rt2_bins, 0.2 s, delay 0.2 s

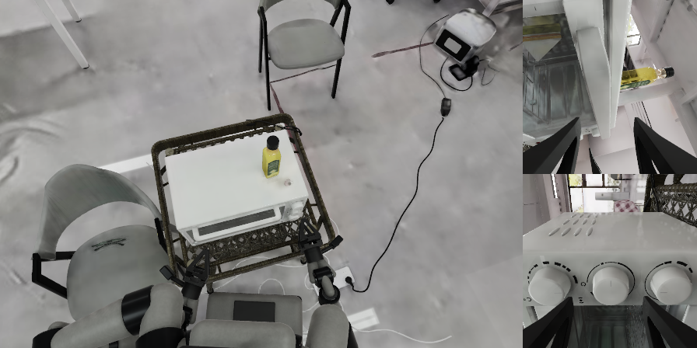R 385 -157 181, 94 33 1, 1 0 -100, 55. L 248 154 259, 95 -26 19, -22 -8 97, 43. Camera 61 -28 1296, 41 2 -91, 7 -100 0

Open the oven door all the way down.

0 126 126 128 128 128 128 96 130 128 128 129 130 129 130
